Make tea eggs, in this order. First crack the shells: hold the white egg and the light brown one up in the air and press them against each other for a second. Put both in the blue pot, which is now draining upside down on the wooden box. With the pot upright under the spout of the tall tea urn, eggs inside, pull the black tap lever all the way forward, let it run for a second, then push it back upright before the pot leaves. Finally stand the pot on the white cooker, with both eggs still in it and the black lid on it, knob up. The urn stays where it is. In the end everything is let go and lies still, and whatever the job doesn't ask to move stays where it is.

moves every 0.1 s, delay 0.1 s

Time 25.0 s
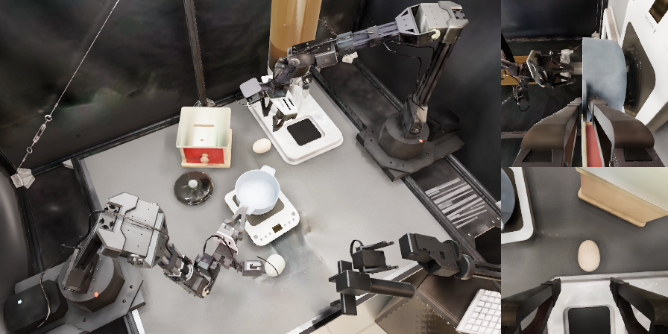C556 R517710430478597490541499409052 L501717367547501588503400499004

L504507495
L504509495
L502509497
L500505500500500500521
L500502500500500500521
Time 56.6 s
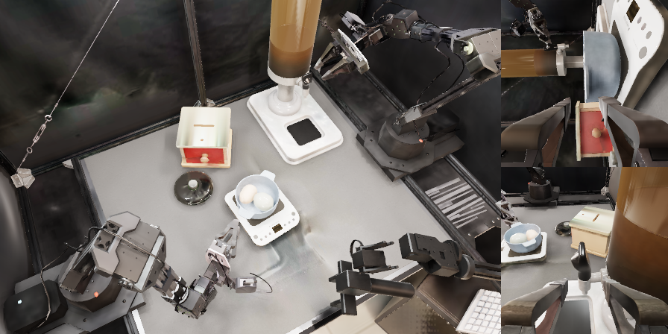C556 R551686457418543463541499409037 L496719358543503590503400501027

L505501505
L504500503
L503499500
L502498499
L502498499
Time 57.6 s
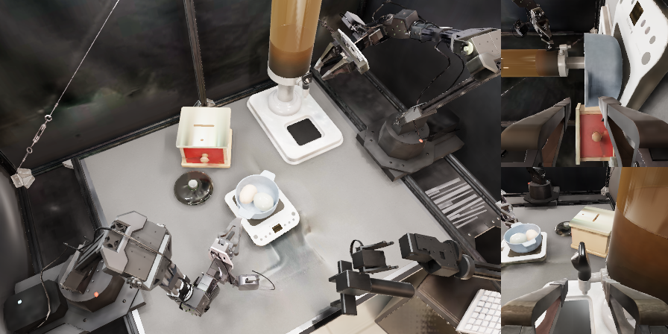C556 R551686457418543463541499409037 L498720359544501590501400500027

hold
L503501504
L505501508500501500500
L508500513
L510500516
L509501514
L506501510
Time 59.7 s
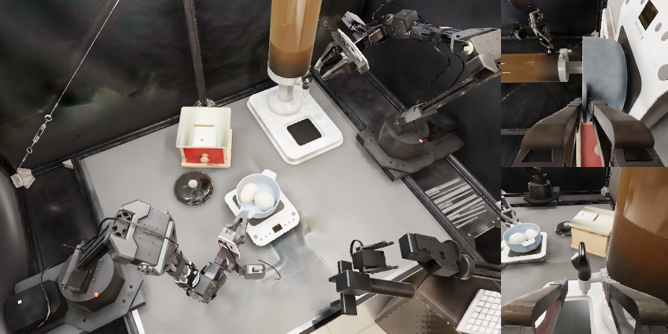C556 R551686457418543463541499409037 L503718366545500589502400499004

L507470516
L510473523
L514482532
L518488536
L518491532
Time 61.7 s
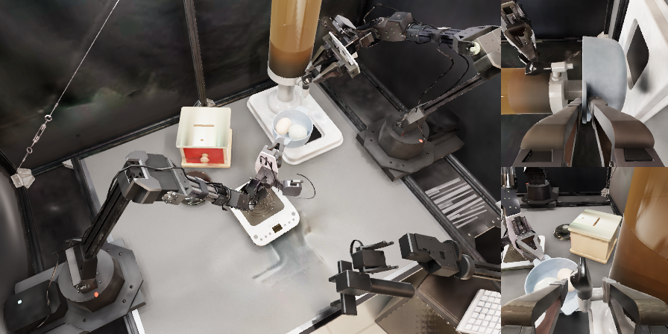C556 R544686453418543463541500409037 L528713421547502588502400501004

R493502493 L514496521
R495502495 L513495517
R496502496 L514494516
R497502496 L513493516
R497502496 L510492516
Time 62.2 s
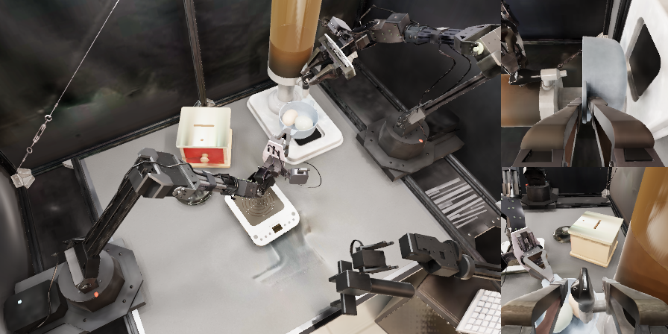C556 R541686451417543463541500409037 L533714431547502588502400501004

R497502496 L509492513
R498503496 L509492510
R499503497 L508492508
R500503498 L508491508
R500502498 L508490509
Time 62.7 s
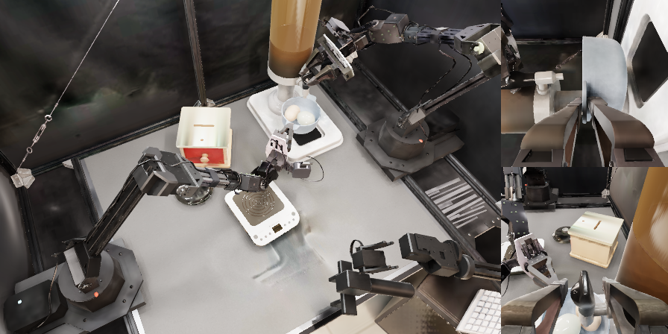C556 R540686451417543464540500409037 L535715435547502588502400501004

R500502498 L508490508
R500502498 L506490506
R500502498 L505491503
L504490502
L504490501
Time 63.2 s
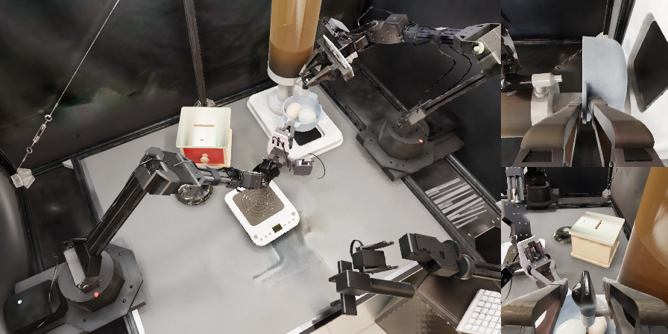C556 R540687450418543463541499409037 L536715437547502588502400501004

L504489501
L503492501
L502493500
L501495500
L501495500
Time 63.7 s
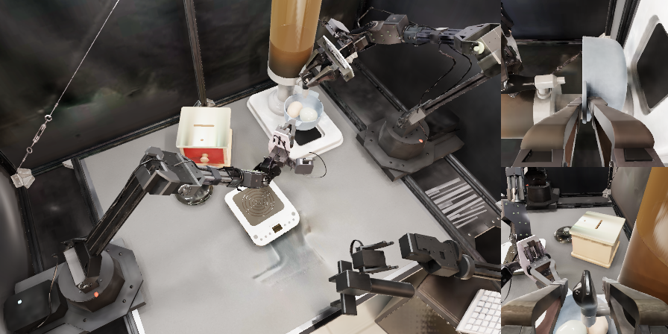C556 R540687450418543463541499409037 L537714437547501588501400501004

L501495500
L501496500
L501497500
L501497499
L500498499
L500498499
L500497499
L501497499
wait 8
R502500496503500502500
R504501493506500503500
R505501490512500507500
R505501490517499509500
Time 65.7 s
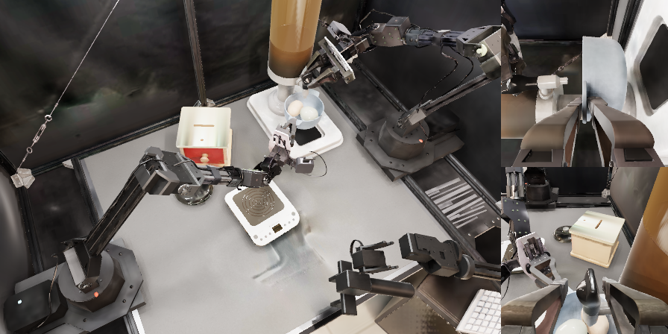C556 R541687449416542466540506409037 L537713437547501588501400501004

R505502491519500510500
R504503491519500510500
R503504492518500510500
R503505493517500509500
R502504495512500506500
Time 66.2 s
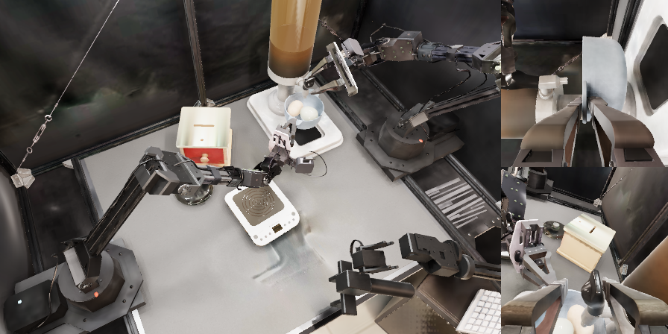C556 R543689445410537477537540416037 L537713437547501588501400501004

R502504495511501506500
R502505495513500507500
R502505495512500506500
R502504497506500504500
R501502498
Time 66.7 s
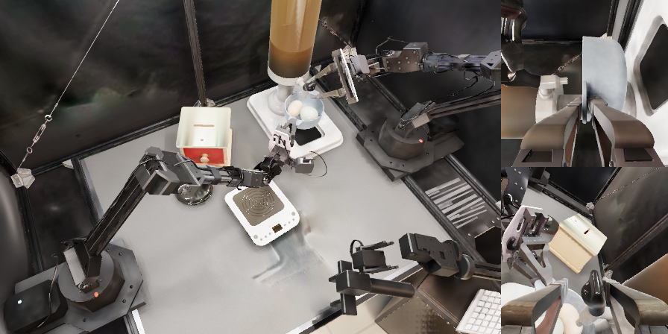C556 R544690444407532484532557424037 L537713437547501588501400501004

R501502498
R501502498
R501502498
R501502498
R500501498
R501502498
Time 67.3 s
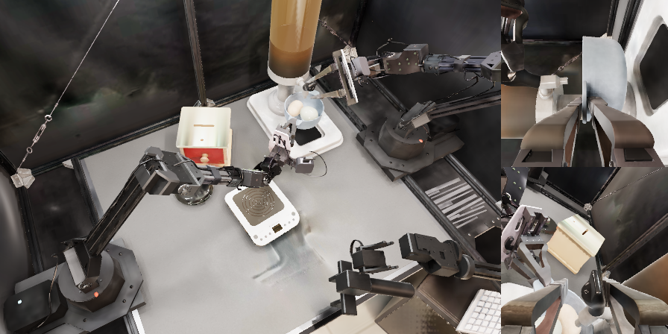C556 R544690444406531484532557424037 L537713437547501588501400501004

R501502498
hold
hold
hold
hold
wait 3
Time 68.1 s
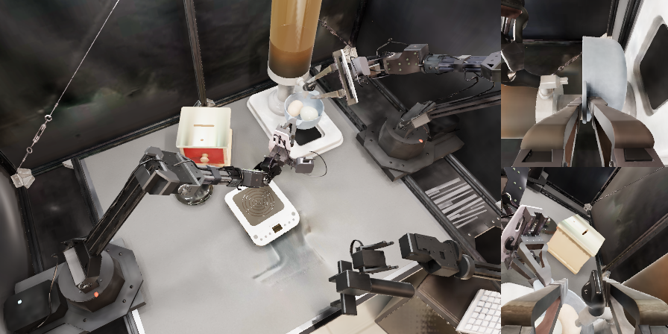C556 R544690444406531484532557424037 L537713437547501588501400501004

hold
hold
hold
hold
hold
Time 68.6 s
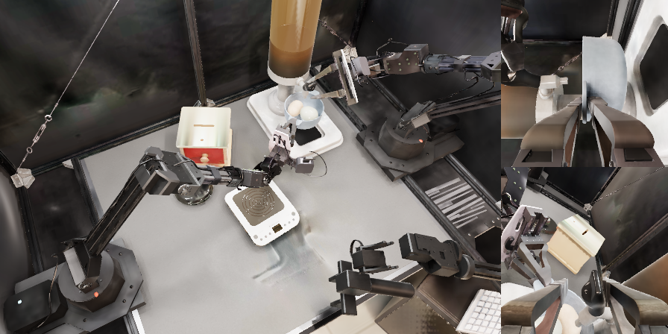C556 R544690444406531484532557424037 L537713437547501588501400501004

R498497504499500499500
R495493508497500498500
R494492512490500494500
R492490515484501492500
R492490517482502491500
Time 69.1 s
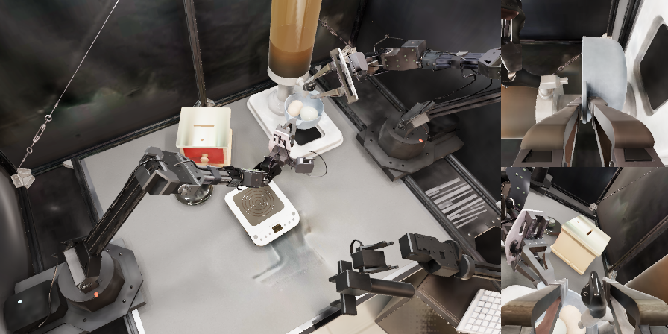C556 R543690445409535478537545419037 L537713437547501588501400501004

R493489517482502491500
R494491516483501491500
R494492516484501492500
R494492514489502494500
R494493514489502495500
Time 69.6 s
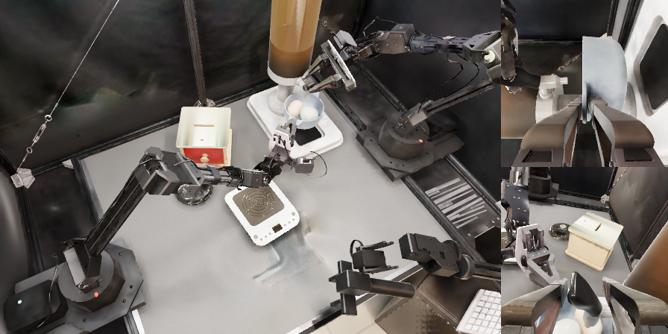C556 R541689447416542466543514411037 L537713437547501588501400501004

R494493515488502494500
R494493516489503495500
R495493514494503498500
R496493512499503500500
R497493511501503501500
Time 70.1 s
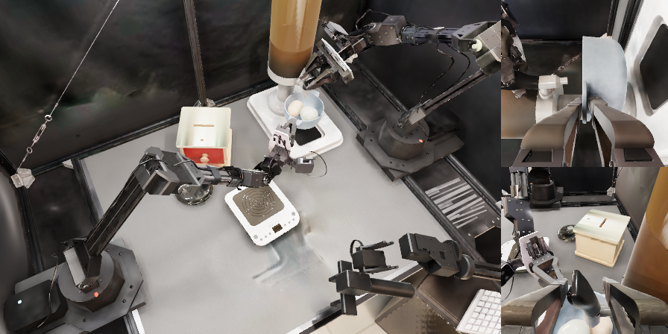C556 R540689449419543460543497410037 L537713437547501588501400501004

R497493509502502502500
R497493509502502502500
R497493509502503502500
R498494508501502502500
R498496505
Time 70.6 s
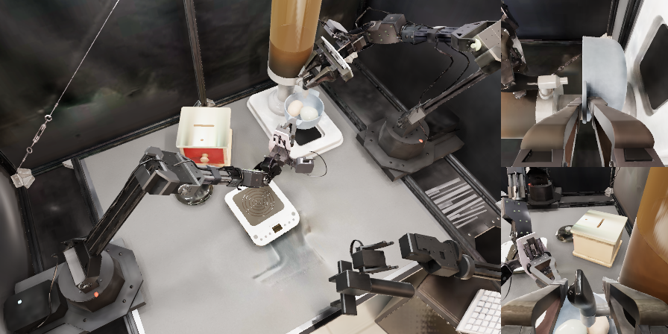C556 R540688451419543461542498409037 L537713437547501588501400501004

R499498502
hold
hold
R501499498 L498501495
R502499496 L495500492
R509499499 L490499481
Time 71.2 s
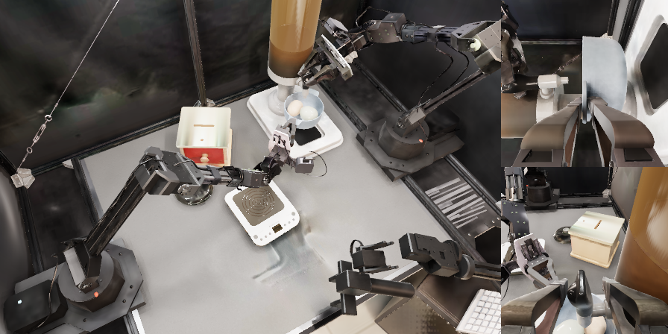C556 R540687451418543462541499409037 L536713437547501588501400500004

R517501502 L488501470
R527502507 L486499461
R533501511 L484498458
R529501508 L487499466
R524501506 L485499468
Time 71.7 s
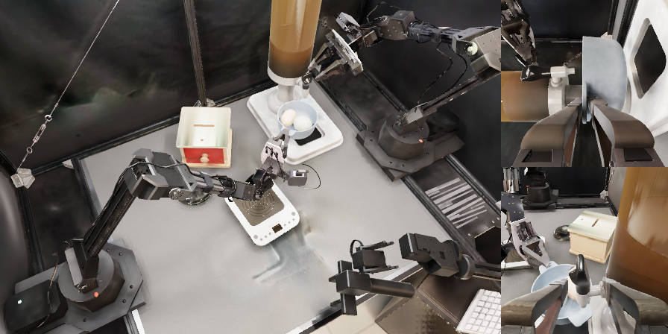C556 R548685456417542464540500408037 L531711425547500588501400500004

R521500505 L482498466
R520499506 L483498466
R513499504 L483500463
R506501500 L482502462
R502502497 L482503464
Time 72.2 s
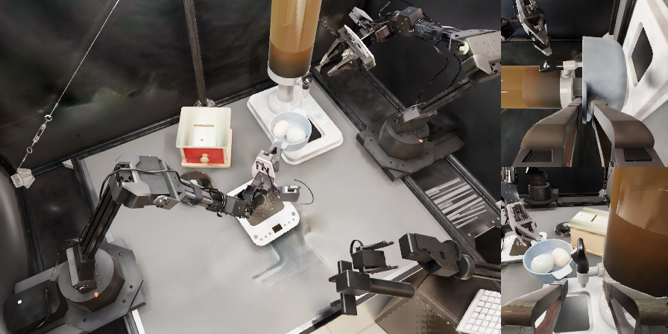C556 R556684459417542464540499408037 L524708411547500588500400500004

R501502497 L482504464
R500502497 L480507462
R500501498 L482507464
L481508464
L480508462
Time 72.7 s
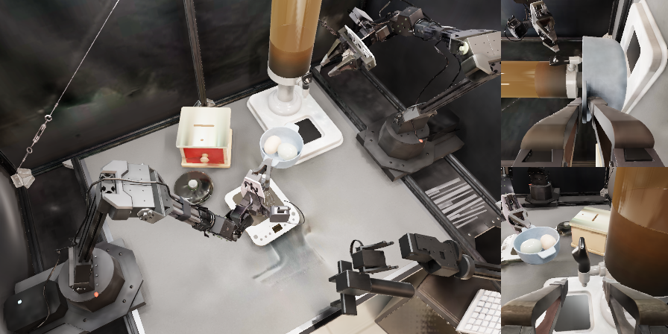C556 R556685459417542463540499409037 L516707394547499588499400500004

L481508465
L480508464
L479508463
L480508466
L481512468
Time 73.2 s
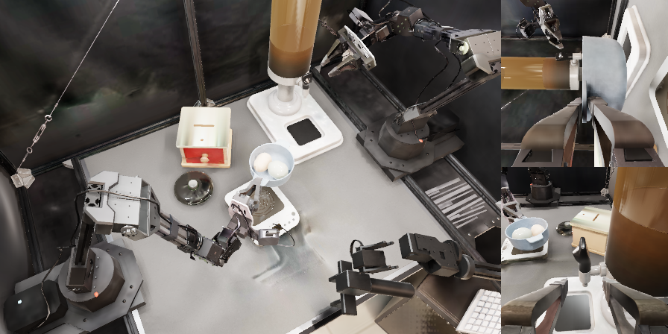C556 R556685458417542463541499409037 L509706379547499588499400500004

L482514472
L483515475500500503497
L488514483500500503497
L490517488500500504497
L491520492500500504497
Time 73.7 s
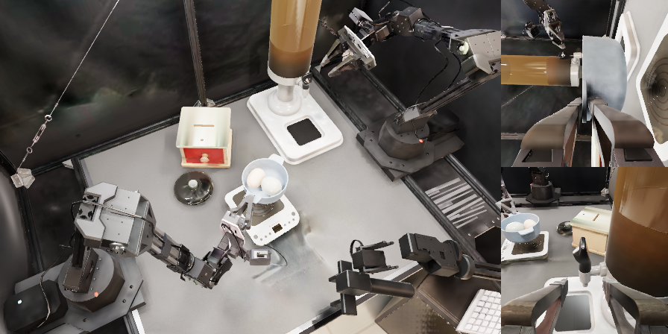C556 R556685458417542463541499409037 L505707369547498588497400500004

L491523492500500504497
L492522492500501505497
L492521493500500505497
L493519495500500505497
L493520496501500505497
